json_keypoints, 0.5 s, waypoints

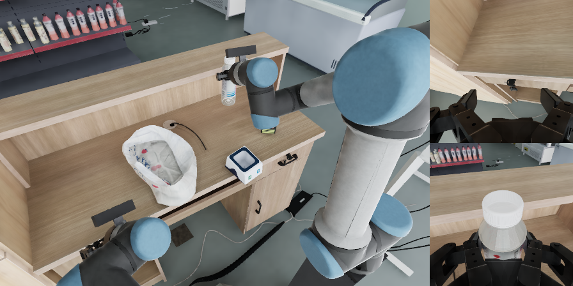R 629 -283 283, 84 -19 -51, -22 -97 0, 52. L 339 285 100, 57 37 -73, 22 -93 -30, 85. Camera -66 184 777, 60 -35 -71, -51 -86 0
{"right": {"points": [527.9, -259.7, 344.3, 636.6, -247.5, 283.2, 620.5, -317.8, 283.1]}, "left": {"points": [270.8, 240.3, 187.6, 350.3, 236.4, 83.6, 327.7, 333.7, 115.5]}}

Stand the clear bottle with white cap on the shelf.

{"right": {"points": [586.7, -237.7, 462.4, 687.4, -268.1, 402.5, 673.4, -297.3, 402.4]}, "left": {"points": [270.9, 240.4, 187.7, 350.3, 236.4, 83.5, 327.7, 333.8, 115.5]}}
